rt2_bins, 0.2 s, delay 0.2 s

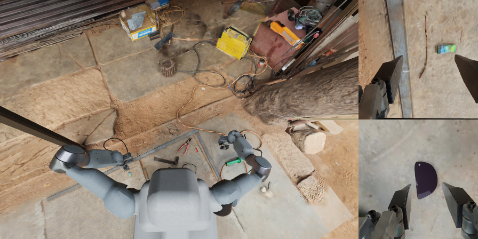R 411 -464 50, -1 -1 -100, 98 -19 0, 37. L 248 396 141, -1 0 -100, -92 -40 1, 59. Camera 39 -10 1528, 41 -2 -91, -3 -100 1

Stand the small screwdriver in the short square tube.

0 128 146 128 127 129 112 205 128 128 128 128 128 128 105
